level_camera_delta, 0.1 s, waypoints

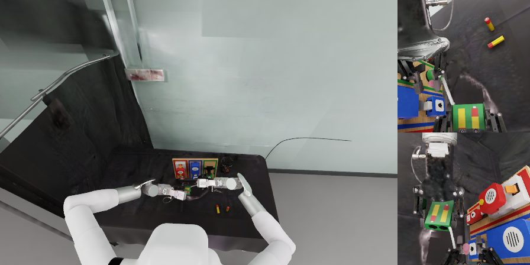R -2 1010 529, -77 54 33, 1 -51 86, 21. L -56 1059 494, 76 60 26, -13 53 -84, 52. Camera 1186, 1 74 68, 100 -1 0

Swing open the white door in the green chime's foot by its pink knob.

R512492496500501500499 L498501501500499500485
